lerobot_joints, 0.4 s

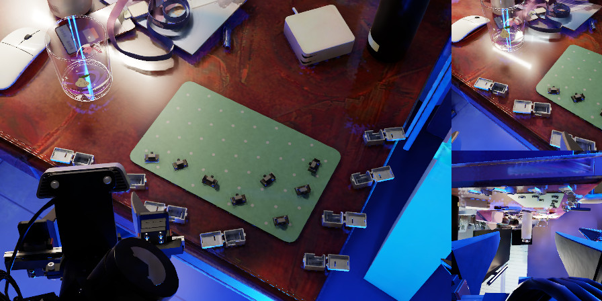R joints -30 67 30 -25 -64 -64, 263 -269 96, 60 69 -40, -76 65 -3, 63. L joints -55 81 36 2 -55 -37, 297 121 98, 90 12 -42, 13 -99 -1, 67. Camera 0 1 704, 52 -2 -85, 1 -100 3
{"right_j1.pos": -29.6, "right_j2.pos": 66.7, "right_j3.pos": 29.5, "right_j4.pos": -25.4, "right_j5.pos": -64.2, "right_j6.pos": -63.9, "right_grip.pos": 71, "left_j1.pos": -55.1, "left_j2.pos": 81.5, "left_j3.pos": 35.7, "left_j4.pos": 2.4, "left_j5.pos": -54.8, "left_j6.pos": -36.6, "left_grip.pos": 76}

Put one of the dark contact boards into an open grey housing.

{"right_j1.pos": -20.0, "right_j2.pos": 95.2, "right_j3.pos": 58.8, "right_j4.pos": -70.7, "right_j5.pos": -59.9, "right_j6.pos": -113.8, "right_grip.pos": 52, "left_j1.pos": -59.2, "left_j2.pos": 107.4, "left_j3.pos": 70.8, "left_j4.pos": -27.6, "left_j5.pos": -56.4, "left_j6.pos": -59.0, "left_grip.pos": 59}
